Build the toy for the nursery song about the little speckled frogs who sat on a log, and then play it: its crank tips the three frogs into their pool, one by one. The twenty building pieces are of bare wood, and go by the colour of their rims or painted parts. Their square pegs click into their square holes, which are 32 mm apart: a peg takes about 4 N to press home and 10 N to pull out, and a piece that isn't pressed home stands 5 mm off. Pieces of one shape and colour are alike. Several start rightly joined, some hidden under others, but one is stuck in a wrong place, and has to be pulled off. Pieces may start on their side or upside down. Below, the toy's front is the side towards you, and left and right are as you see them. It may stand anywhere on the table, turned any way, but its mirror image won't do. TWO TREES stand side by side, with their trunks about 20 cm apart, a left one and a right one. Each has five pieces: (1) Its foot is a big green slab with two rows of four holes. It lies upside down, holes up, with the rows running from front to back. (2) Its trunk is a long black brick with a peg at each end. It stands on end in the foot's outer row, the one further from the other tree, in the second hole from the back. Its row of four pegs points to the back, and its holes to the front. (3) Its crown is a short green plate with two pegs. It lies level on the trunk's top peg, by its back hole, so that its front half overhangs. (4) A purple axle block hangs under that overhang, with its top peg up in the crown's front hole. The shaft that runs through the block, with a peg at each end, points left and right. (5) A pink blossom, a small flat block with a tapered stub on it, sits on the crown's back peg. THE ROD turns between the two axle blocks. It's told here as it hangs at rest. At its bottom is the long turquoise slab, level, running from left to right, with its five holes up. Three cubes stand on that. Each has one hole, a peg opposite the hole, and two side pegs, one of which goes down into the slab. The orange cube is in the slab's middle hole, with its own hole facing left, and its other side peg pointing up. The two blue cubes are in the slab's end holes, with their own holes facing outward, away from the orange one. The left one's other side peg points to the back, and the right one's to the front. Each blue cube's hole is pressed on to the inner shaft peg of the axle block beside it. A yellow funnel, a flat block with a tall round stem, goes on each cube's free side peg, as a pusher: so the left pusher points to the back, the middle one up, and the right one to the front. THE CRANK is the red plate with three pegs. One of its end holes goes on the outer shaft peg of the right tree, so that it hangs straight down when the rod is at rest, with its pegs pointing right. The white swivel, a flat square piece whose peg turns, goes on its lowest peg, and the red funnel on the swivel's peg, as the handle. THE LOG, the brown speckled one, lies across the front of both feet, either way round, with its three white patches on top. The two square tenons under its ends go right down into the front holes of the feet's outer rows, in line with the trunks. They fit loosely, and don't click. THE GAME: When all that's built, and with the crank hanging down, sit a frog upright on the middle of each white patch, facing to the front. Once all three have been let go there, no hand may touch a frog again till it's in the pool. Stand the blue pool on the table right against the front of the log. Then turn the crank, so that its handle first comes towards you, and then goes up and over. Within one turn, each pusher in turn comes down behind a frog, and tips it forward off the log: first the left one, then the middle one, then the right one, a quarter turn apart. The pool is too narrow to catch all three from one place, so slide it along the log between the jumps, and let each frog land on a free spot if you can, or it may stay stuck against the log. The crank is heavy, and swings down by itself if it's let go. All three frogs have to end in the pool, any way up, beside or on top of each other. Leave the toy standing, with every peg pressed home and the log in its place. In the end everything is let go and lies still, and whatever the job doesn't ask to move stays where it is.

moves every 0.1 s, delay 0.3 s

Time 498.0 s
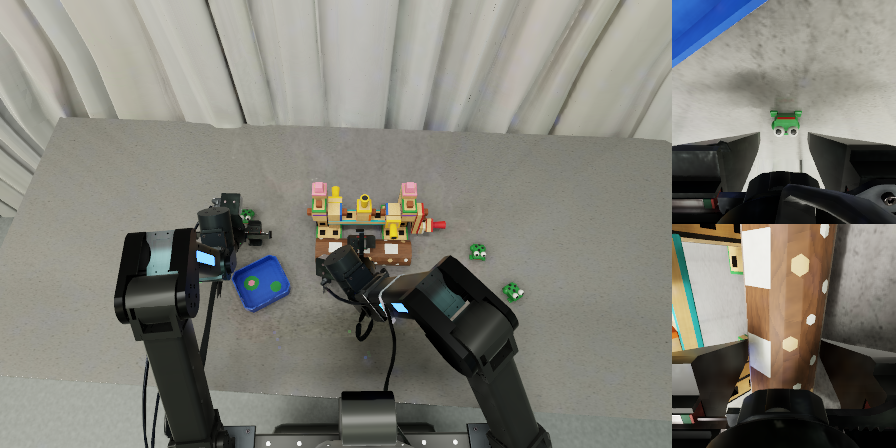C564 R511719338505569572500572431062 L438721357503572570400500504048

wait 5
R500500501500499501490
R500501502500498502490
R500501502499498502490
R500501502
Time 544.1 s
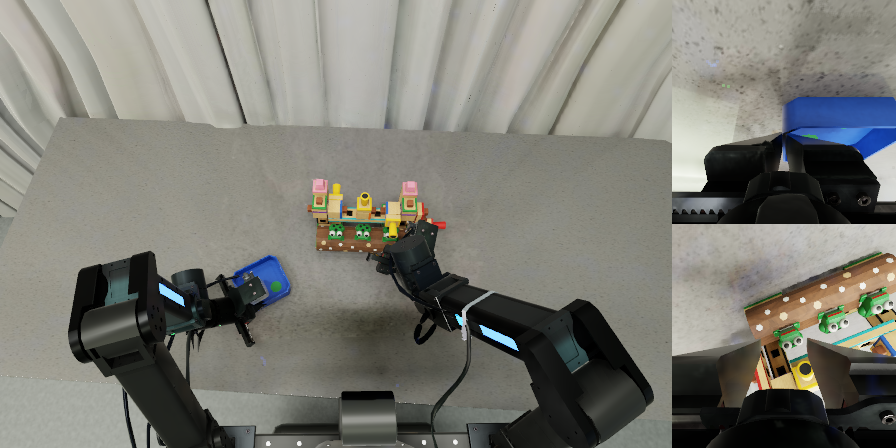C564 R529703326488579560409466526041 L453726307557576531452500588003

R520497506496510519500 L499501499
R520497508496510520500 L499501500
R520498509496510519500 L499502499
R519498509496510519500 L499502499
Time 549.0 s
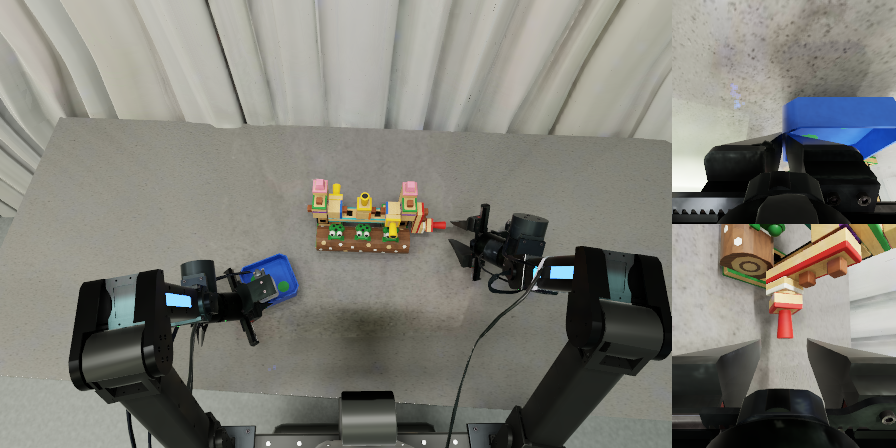C564 R560707344452562562503430571041 L459719305555580524463498593003

L537495498501511494497
L537496499500511494497
L541498499500512494497
L545499498499514494497
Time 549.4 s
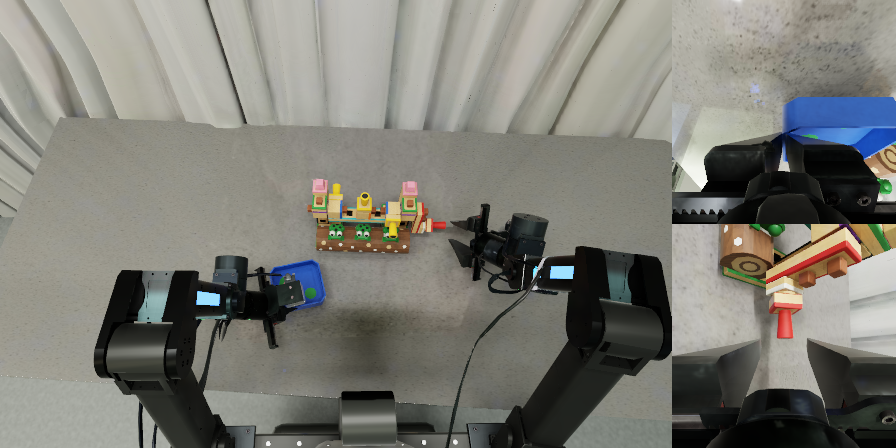C564 R560707344452562562503430571041 L473719303558580513479499598003

L541501503499512494497
L534501507499510494497
L528501506499508494497
L520498502499505494497
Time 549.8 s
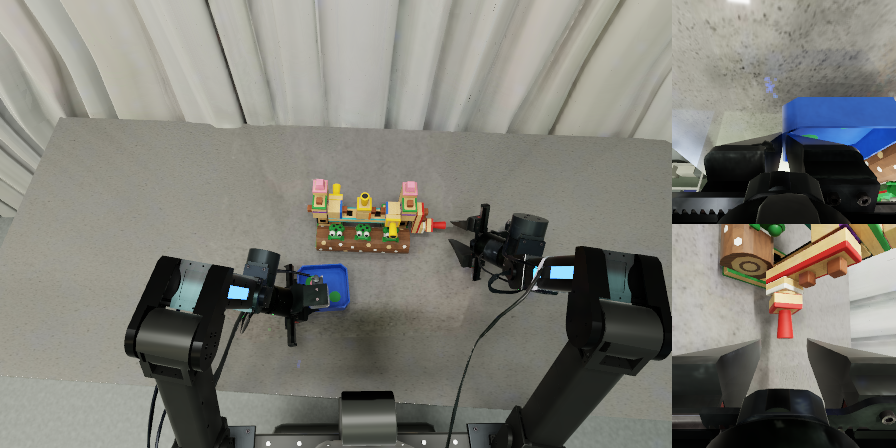C564 R560707344452562562503430571041 L485722303560580504495499600003

L514498504499503494497
L511499508499503494497
L510499509499503494497
L509499506499502494497
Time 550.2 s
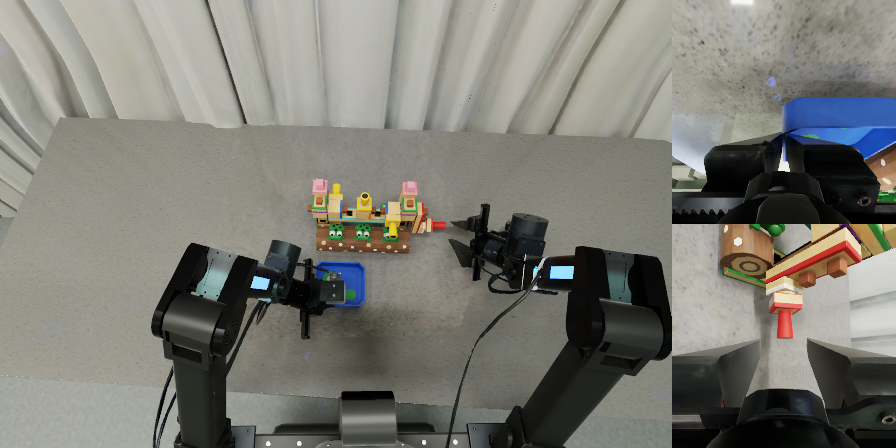C564 R560707344452562562503430571041 L492725306560580499503499600003

L507499503499502495497
L505499503499501496497
L504500504
L504500504
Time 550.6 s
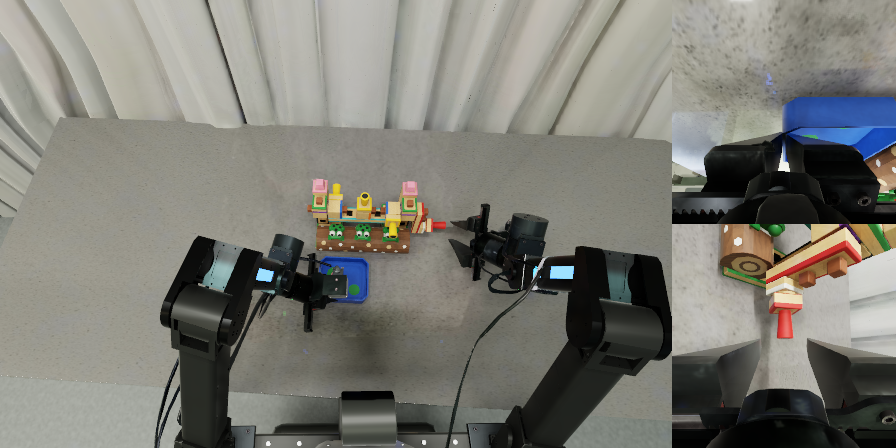C564 R560707344452562562503430571041 L494725309562578498505499600003

L503500504
L502501503
L502501503
L502500502
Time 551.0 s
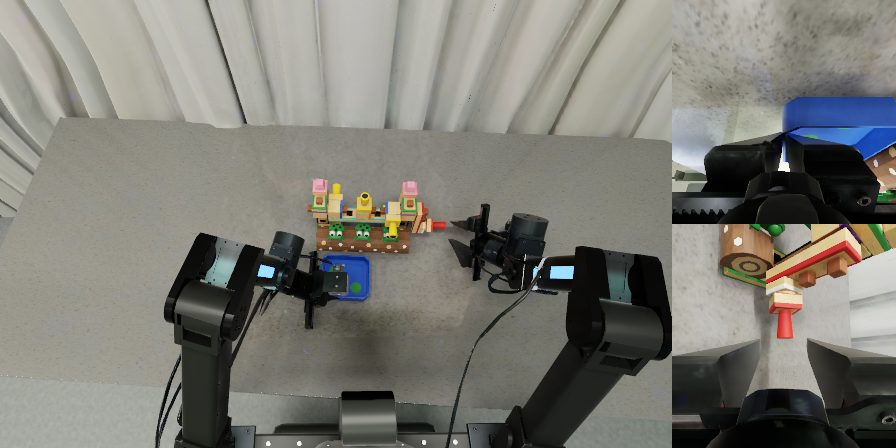C564 R560707344452562562503430571041 L495726311564577497506500600003

hold
hold
hold
R498502502 L501500502
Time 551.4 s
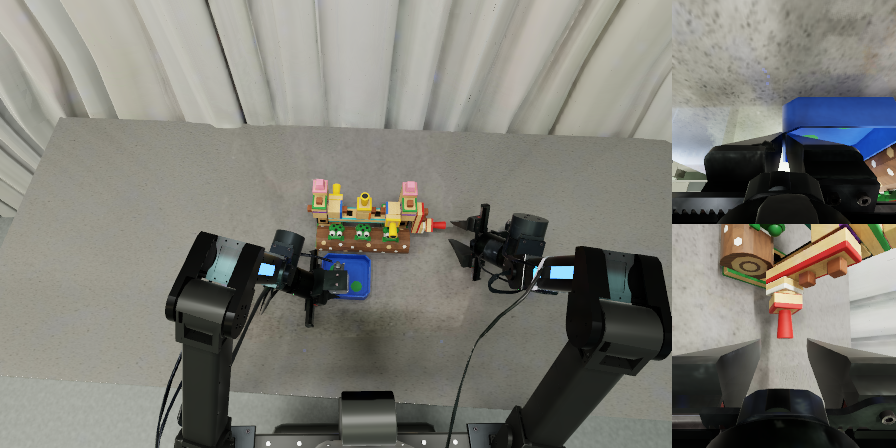C564 R560707344452562562503430571041 L495726311564577496506500600003

R496504505 L501500503
R494507508 L502500503
R494509510 L501500503
R496506507 L501500503
R497505506 L501500502
R497505506
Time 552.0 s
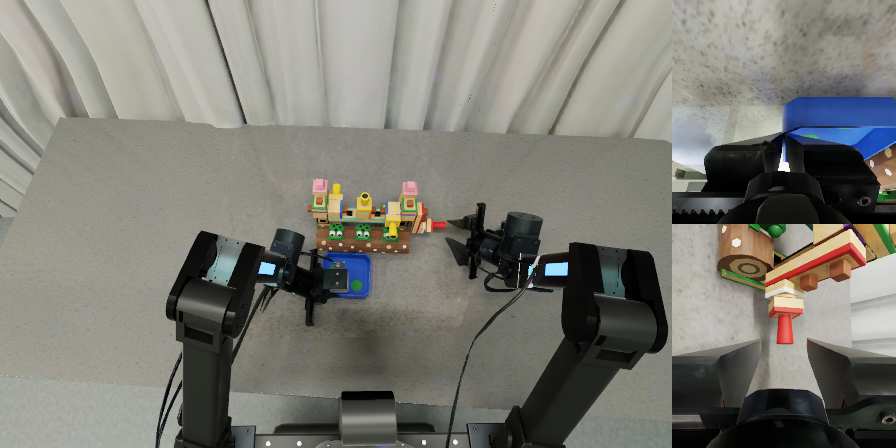C564 R558709346452562562502430571041 L495726312564577496506500600003

R496506506
R497505506
R497504506
R497505506
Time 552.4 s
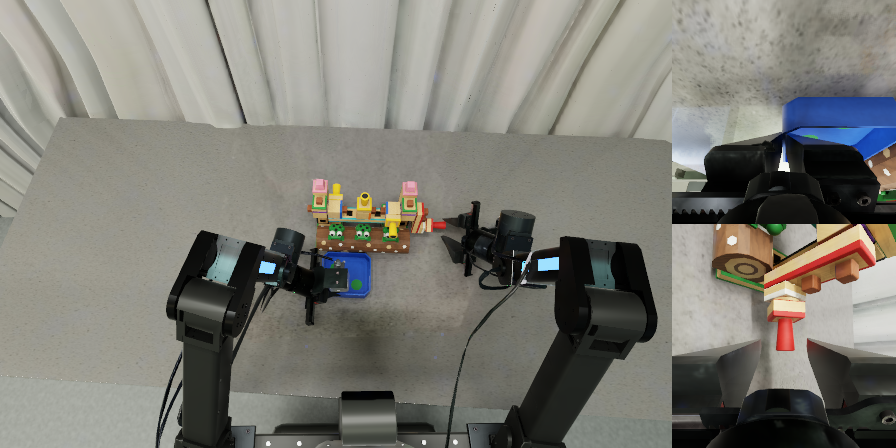C564 R557711348452562562502430571041 L495726312564577496506500600003

R498505505
R499503503
hold
R500501500500500500460
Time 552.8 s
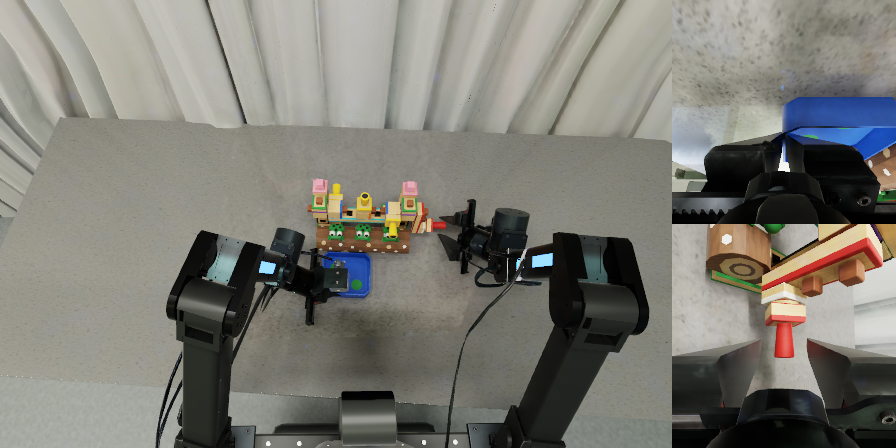C564 R556713350452562562502430571041 L495726312564577496506500600003

R500501500500500500460
R500501500500500500473
R500501500500500500484
R500501500500500500484
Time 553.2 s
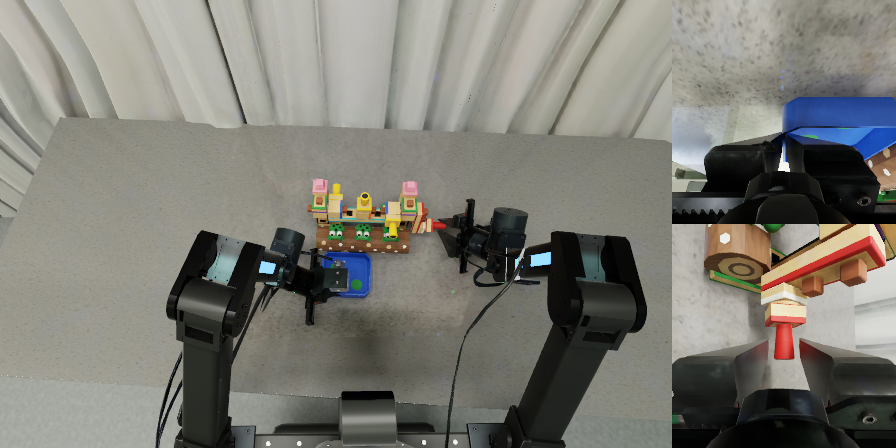C564 R555713350452562562503430571022 L495726312564577496506500600003

R500501500500500500484
hold
hold
hold
hold
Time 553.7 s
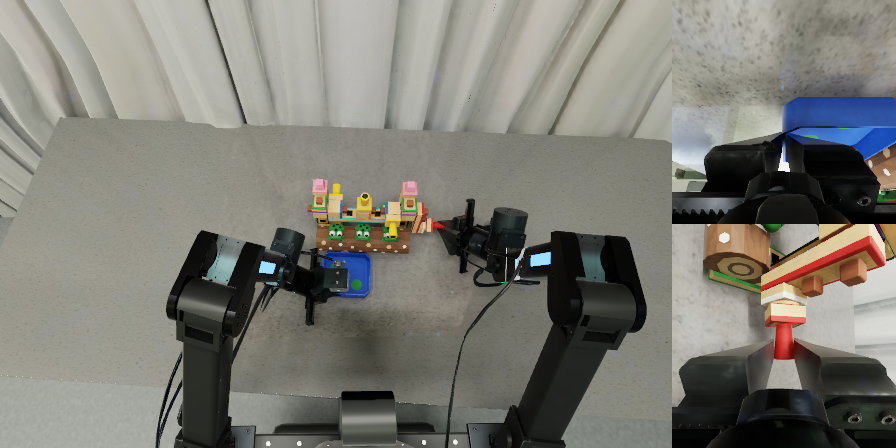C564 R555713351452561563502430571017 L495726312564577496506500600003

R500501497
R500500493
R499499487
R499498483
R499495482
R499493481
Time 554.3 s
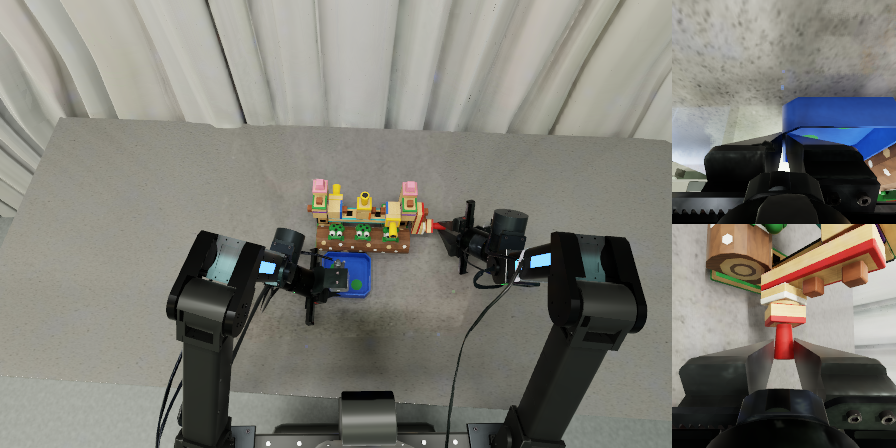C564 R555713349452561563502429571017 L495726312564577496506500600003

R499490482
R499488483
R499486485
R500484486
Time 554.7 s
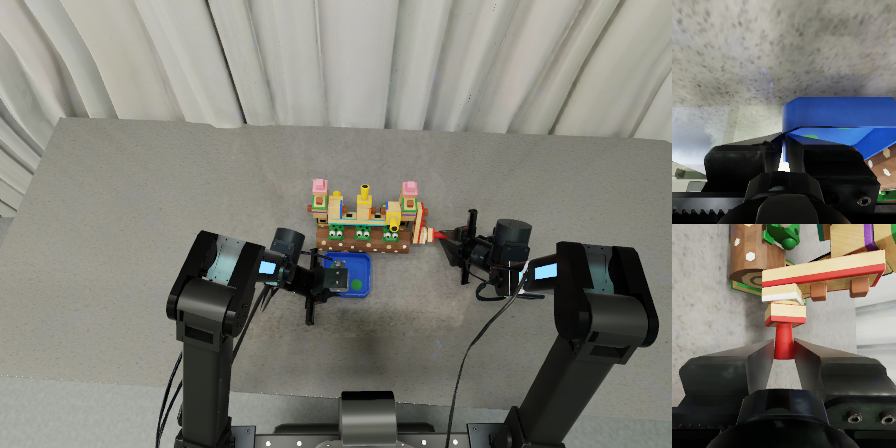C564 R555711343452561563503430571017 L495726312564577496506500600003

R500482488
R499481490
R500480493
R500479495
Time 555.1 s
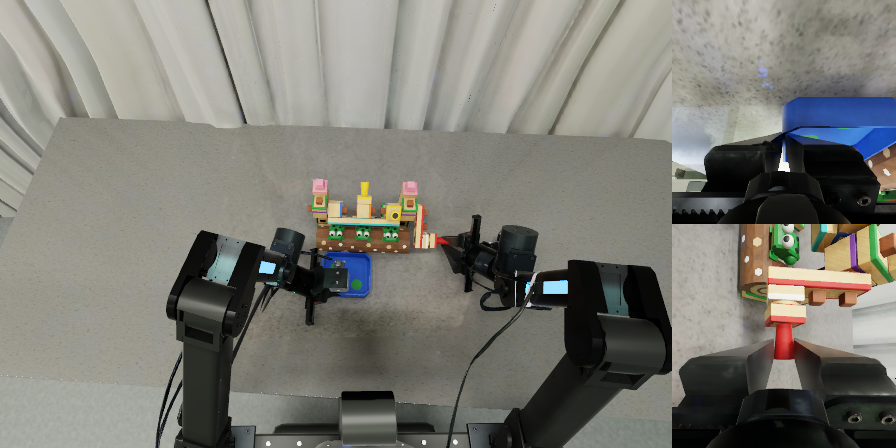C564 R555706337452562563503430571017 L495726312564577496506500600003

R500479498
R500478500
R500478504
R501477506
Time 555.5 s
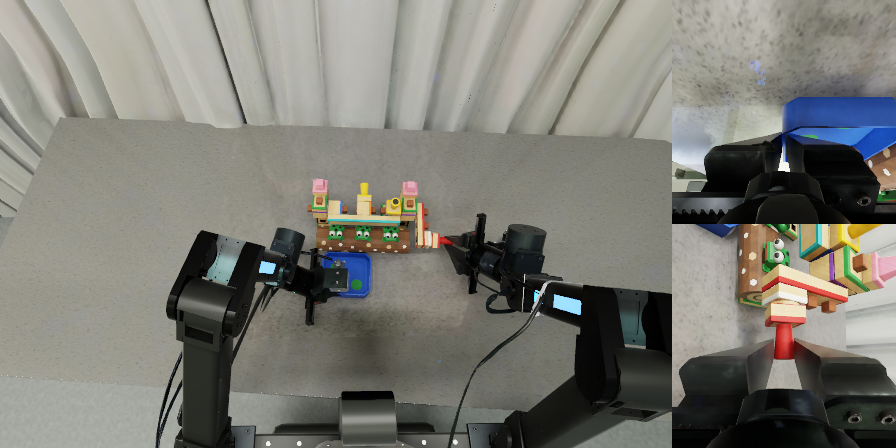C564 R554699335452562562503430571017 L495726312564577496506500600003

R501477509
R501477512
R501479514
R501481515
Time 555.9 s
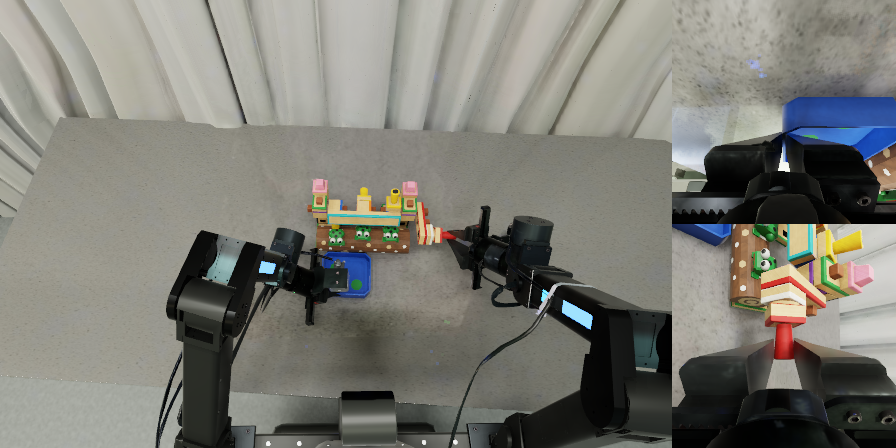C564 R555692335452563561503431572017 L495726312564577496506500600003

R501485514
R501489512
R500494506
R500497503
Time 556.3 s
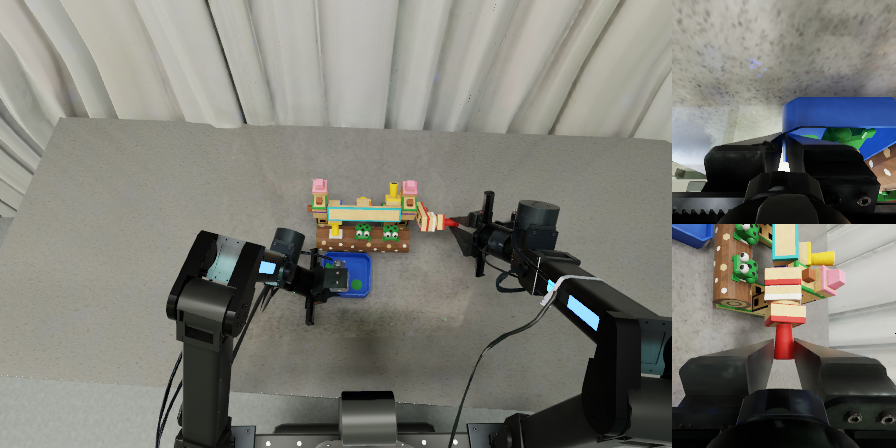C564 R555685340452562562502430571017 L495726312564577496506500600003

hold
hold
hold
R500498502 L502498501
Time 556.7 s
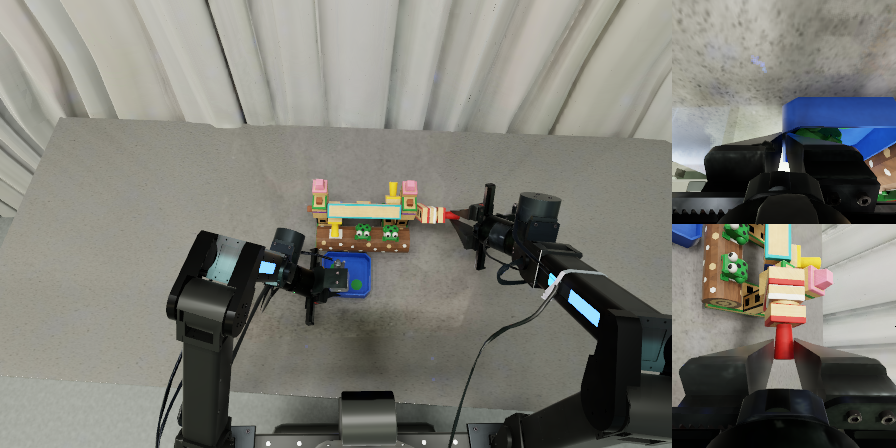C564 R555684342452561562502430571017 L495726312564577496506500600003

R500498502 L503495501
R500497504 L508495500
R500497505 L513496500
R500497506 L519496500
R500497506 L523497499
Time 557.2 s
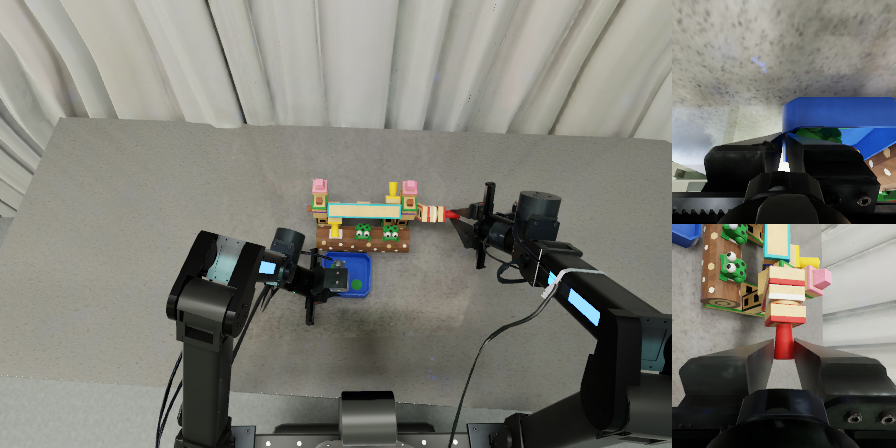C564 R555683343452562562502430571017 L495726312564577496506500600003

R500497507 L523497498499499497497
R500498508 L522497498499500497497
R500499508 L516497498499500497497
R500499508 L512498498499500496497
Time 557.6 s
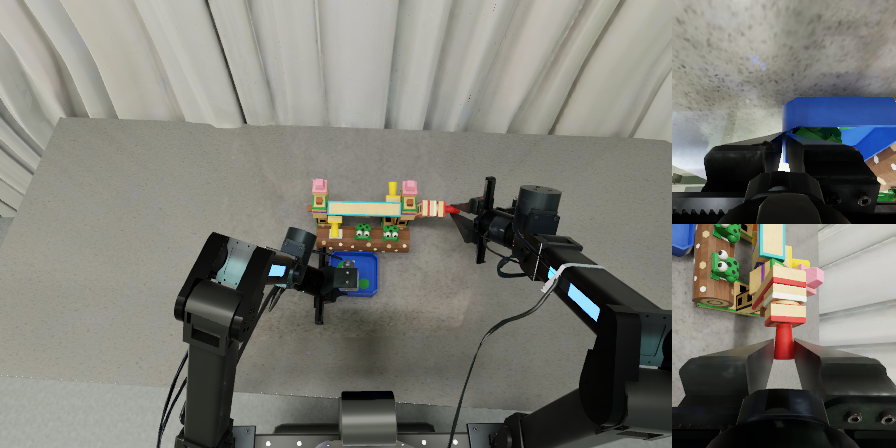C564 R555682345452561563502429571017 L501726313562578498505499600003

R501500511 L508499499499500496497
R501501514 L507500499499501497497
R501503517 L506500499499501497497
R501505517 L506500499499501497497
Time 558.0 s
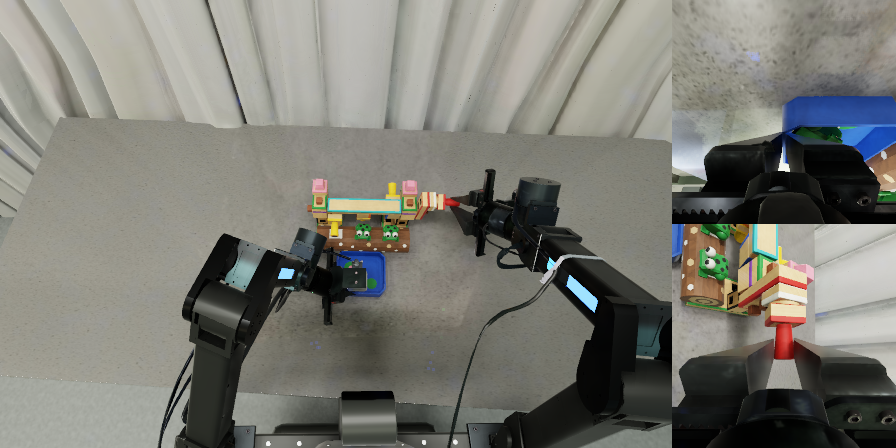C564 R555681349452561563502429570017 L504726313562578498504499600003

R502508517 L506500499500501497497
R502510516 L505500499
R501512514 L505500499
R501512511 L505500499
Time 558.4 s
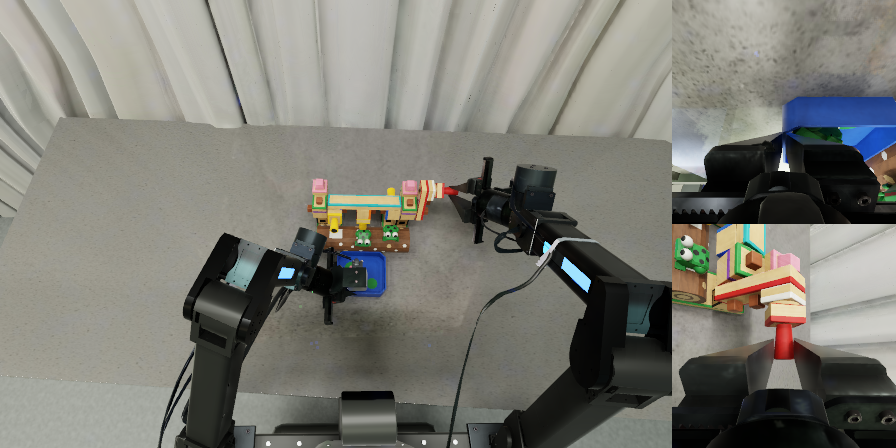C564 R556682356452561563502429570017 L504726313563578497504500600003

R501510507 L505500499
R501509505 L505500499
R501509503 L505500499
R501509503 L505500499
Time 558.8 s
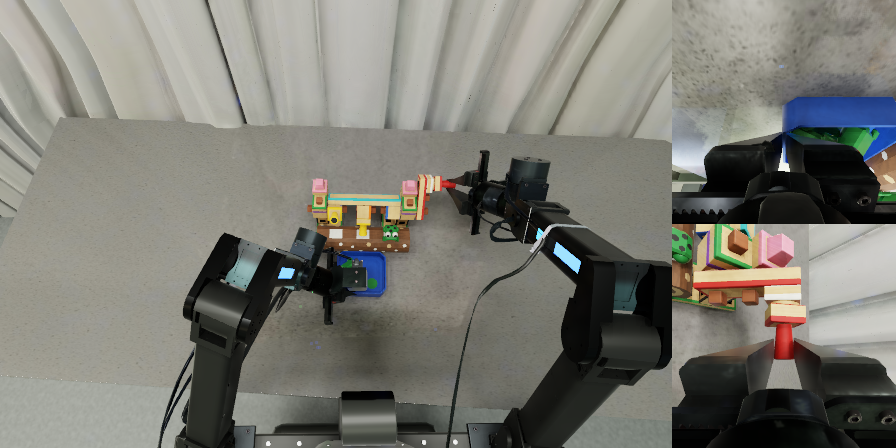C564 R556685362452561563502429570017 L505726313563578498504500600003

R501508502 L505500499
R501509502 L505500499
R501509502 L505500499
R501508501 L505500499
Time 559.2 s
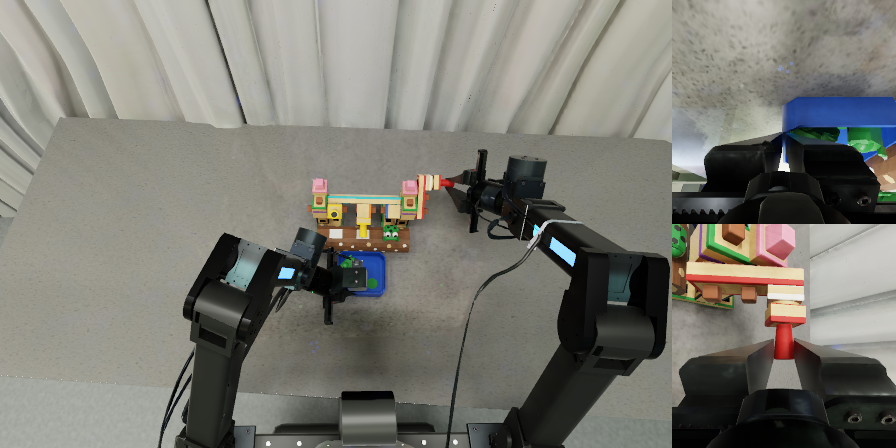C564 R556687364452561563503429570017 L505726313563578498504500600003

R501505499 L505500499
R500503498 L505500499
R500503498 L505500499
R500503498 L505499499
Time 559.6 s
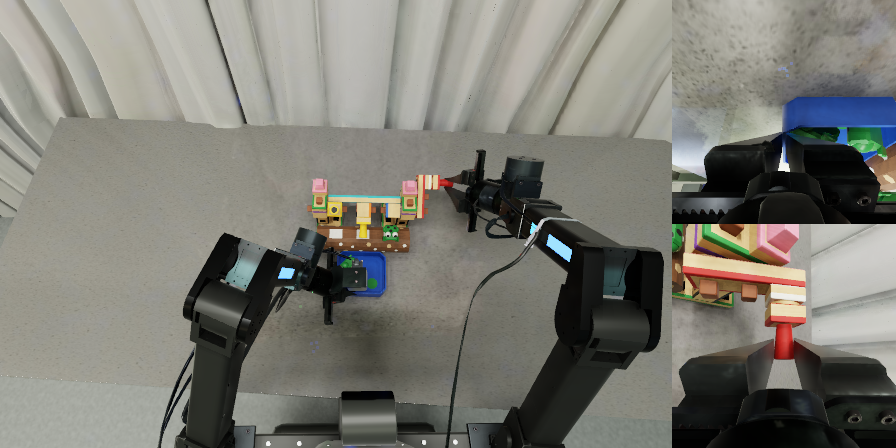C564 R556689365452561563503429570017 L505726313563578498504500600003

R501503498 L505500499
R500503498 L505500499
R500503498 L505500499
R501503498 L505500499
R501503498 L505500499
R500503498 L505500499
R501503498 L505500499
R501503498 L505500499
R500503498 L505500499
R500503498 L505500499
R501503498 L505500499
R501503498 L505500499
R500503498 L505500499
R500503498 L505500499
R501503498 L505500499
R500503498 L505500499
R500503498 L505500499
R501503498 L505500499
R501503498 L505500499
R500503498 L505500499
R500503498 L505500499
R501504498 L505497499
R501505499 L505495499
R501506499 L509495498
R500506500 L514495498
R501507500 L519495497
R501508500 L522495497499501497497
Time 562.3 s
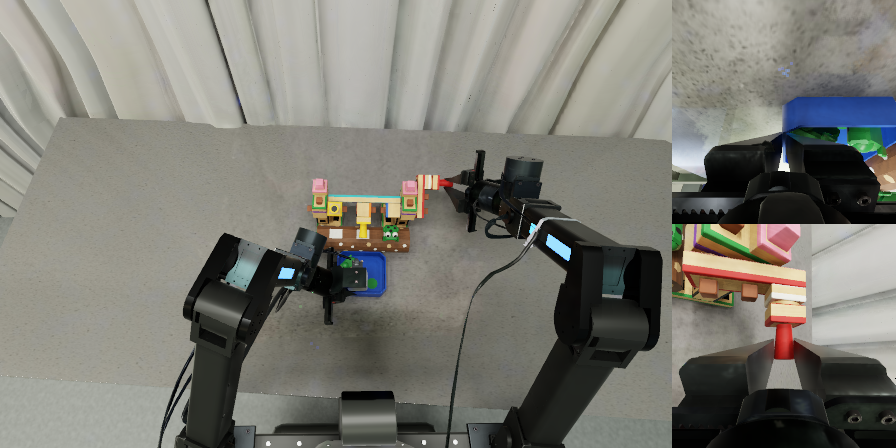C564 R556690366452561563502429571017 L505726313563578498504500600003

R501508500 L524495497498500496497
R501508500 L523495497498500496497
R501508500 L518495497499500496497
R500508500 L514495497499501496497
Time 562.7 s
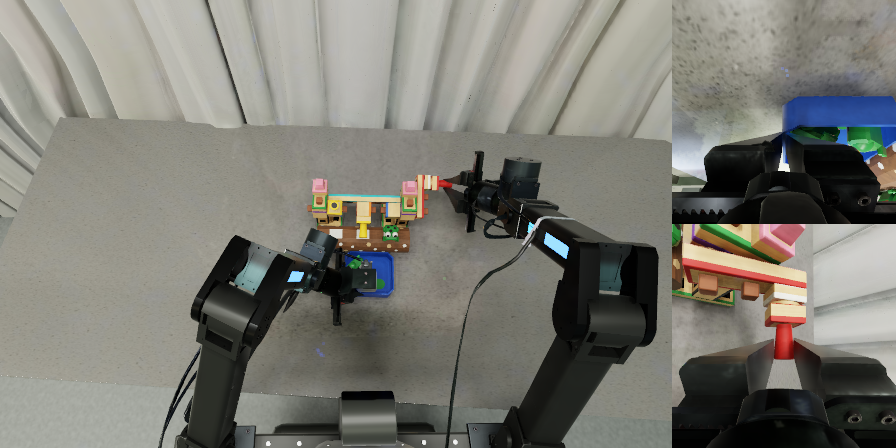C564 R556692366452561563503429571017 L510726312562579498505499600003

R500508500 L510496498498501496497
R501509499 L507497498498501496497
R500513499 L506498497498501496497
R501517499 L506499497499501496497
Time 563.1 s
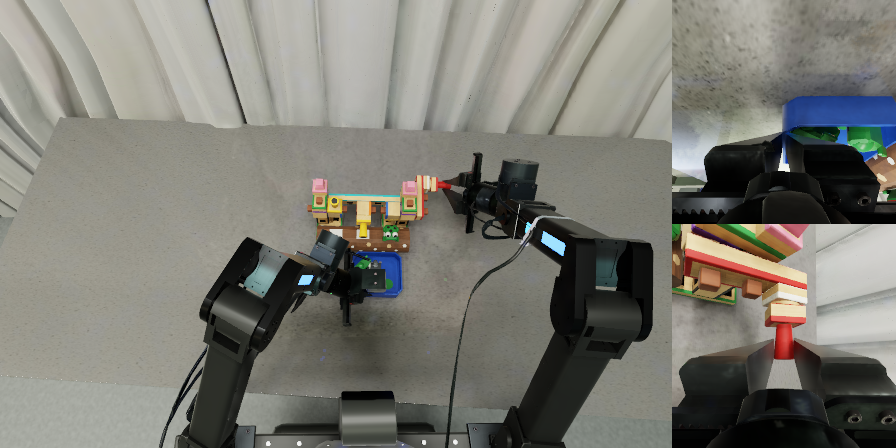C564 R556694367452561563503429571017 L514726312562579499504498600003

R501520497 L506498497499501496497
R500521495 L506498498499501496497
R500520492 L506498497499501497497
R500519491 L506498497499501497497
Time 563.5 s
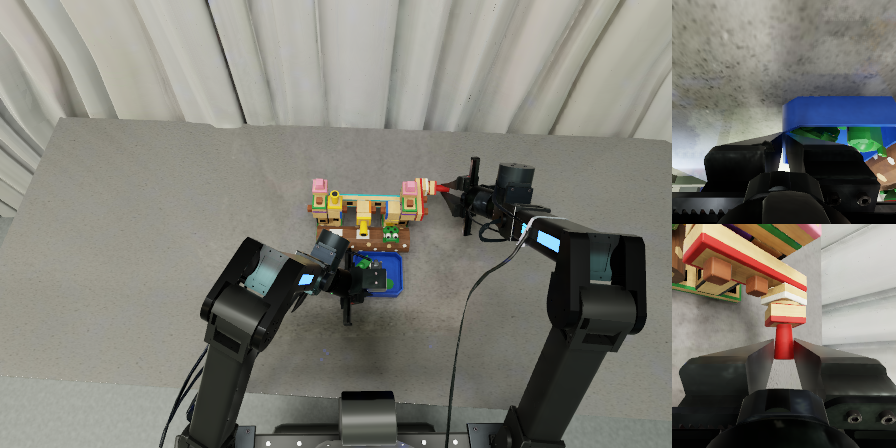C564 R556699367452562563503430571017 L514726312562578499504499600003

R500516489 L506498497499501497497
R500514488 L506498497499501497497
R500511487 L506498497499501497497
R500510487 L506498497499501497497
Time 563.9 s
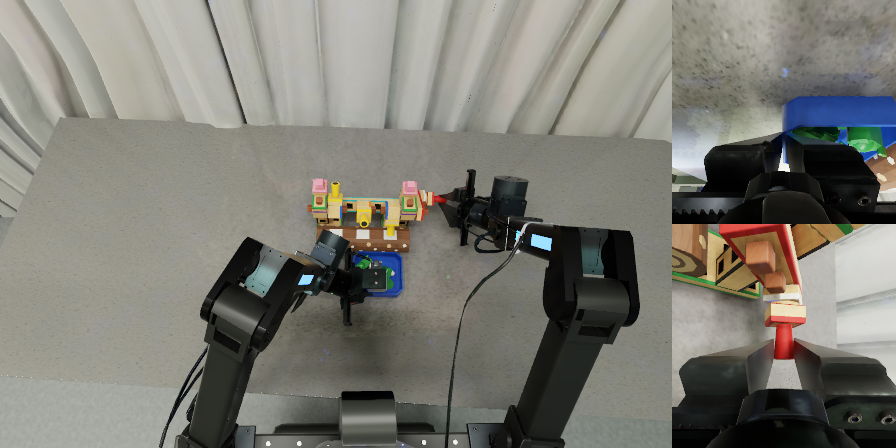C564 R556707364453563562503431572017 L514726312562578499504499600003

R500508486 L506498497499501497497
R500506487 L506498498499501497497
R500504490 L506498498499501497497
R500503491 L506498497499501497497
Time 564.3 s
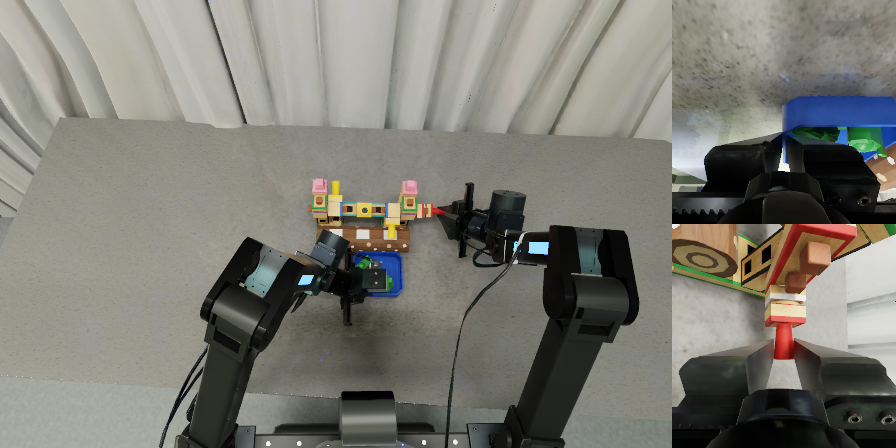C564 R556711358452562562503430572017 L514726312562578499504499600003

R500503490 L506498497499501497497
R500502490 L506498497499501497497
R500502493 L506498497499501497497
R500501493 L506498498499501497497
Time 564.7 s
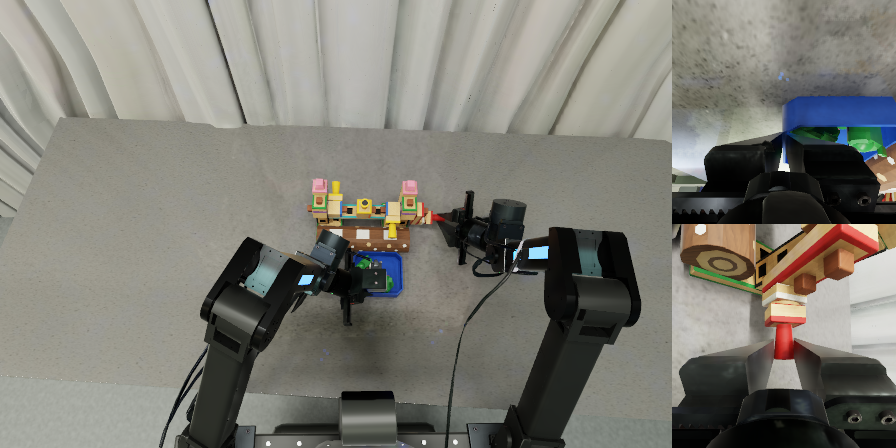C564 R555713355452561563503430571017 L514726312562578499504499600003

R500501492 L506498498499501497497
R500501492 L506498497499501497497
R500501494 L506498497499501497497
R500501496 L506498497499501497497
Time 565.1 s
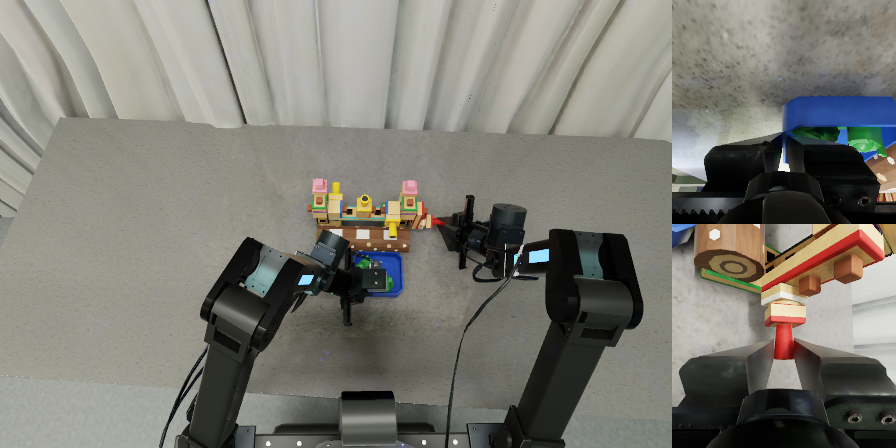C564 R555713353452561563503430571017 L514726312562578499504499600003

R500501497 L506498498499501497497
R500501497 L506498497499501497497
R500501497 L506498497499501497497
R500501498 L506498497499501497497
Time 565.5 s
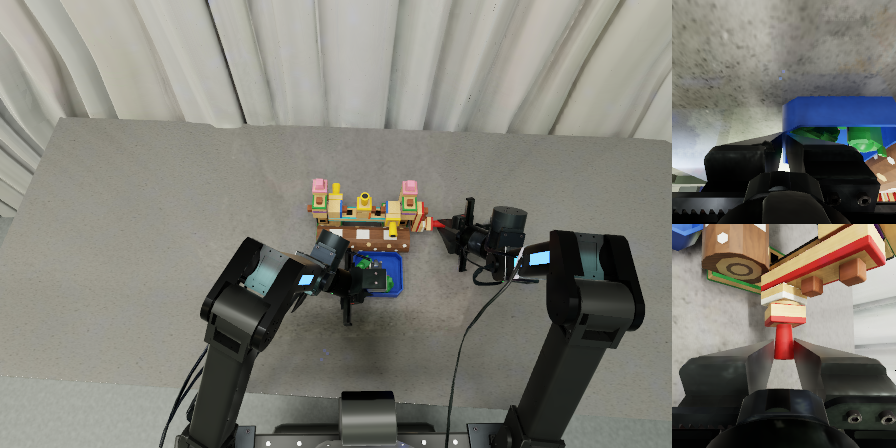C564 R555713351452561563503430571017 L514726312562578499504499600003

L506498498499501497497
L506498498499501497497
L506498497499501497497
R501501499499500500522 L506498497499501497514
R501501499499500500522 L506498497499501497511
R501501499500500500517 L506498497498501497508
R501498502 L506495498498501496500
